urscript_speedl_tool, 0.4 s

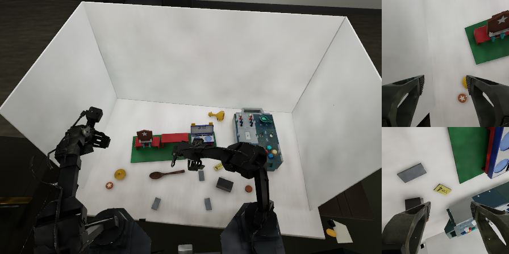R 72 947 474, 46 86 22, 20 -35 92, 65. L -392 767 471, -12 88 45, 95 23 -19, 62. Camera 1059, 0 82 57, 100 -1 0

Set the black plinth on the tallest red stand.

speedl(in_tool([-0.094, -0.068, 0.022, 0.47, 0.02, 0.01]), a=5) # right
rq_move(2) # right
speedl(in_tool([0.000, 0.000, 0.000, 0.00, 0.00, 0.00]), a=5) # left
rq_move(18) # left
